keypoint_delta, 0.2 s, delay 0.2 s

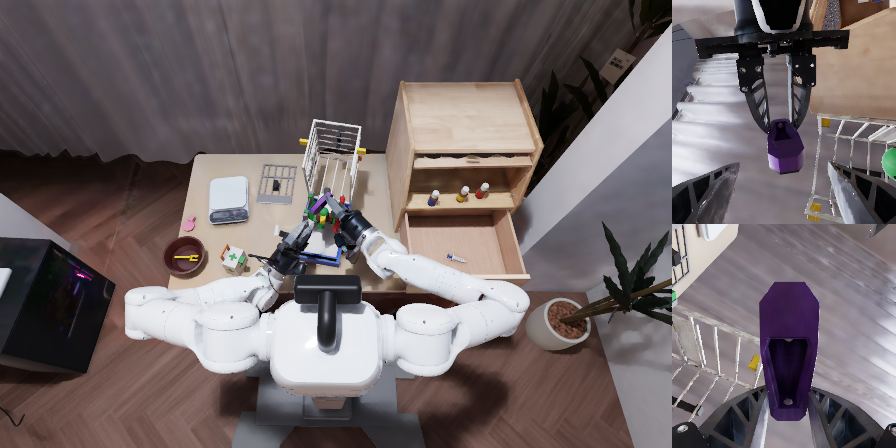R -4 972 618, -64 0 77, -38 -87 -32, 24. L -77 1023 550, 59 -40 71, 25 92 32, 57. Camera 1274, 1 88 48, 100 -1 0

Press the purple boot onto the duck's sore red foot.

R501500500491481493509522508 L535511494462485526436485523
